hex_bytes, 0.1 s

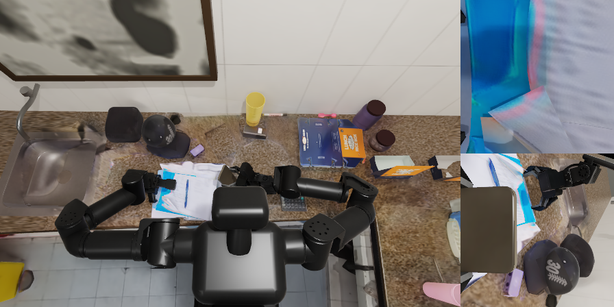R -33 1087 327, -84 46 28, 37 11 92, 79. L -392 1244 308, 0 100 0, -9 0 -100, 100. Camera 1255, -1 92 38, 100 1 0

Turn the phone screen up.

81581C7B483B8DA7D5A5289E7F58068008007F7102
